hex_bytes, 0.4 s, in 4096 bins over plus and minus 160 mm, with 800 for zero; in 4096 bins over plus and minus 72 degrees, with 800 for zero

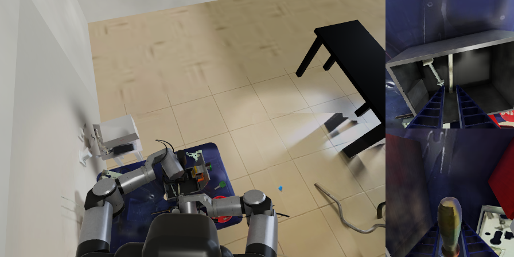R -42 1253 202, -7 97 24, 25 25 -94, 32. L -63 1199 306, 6 100 0, 99 -6 10, 21. Camera 1272, 1 89 46, 100 -1 0

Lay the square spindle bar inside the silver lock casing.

8008008008008008009117F58048007FD7FE803C95
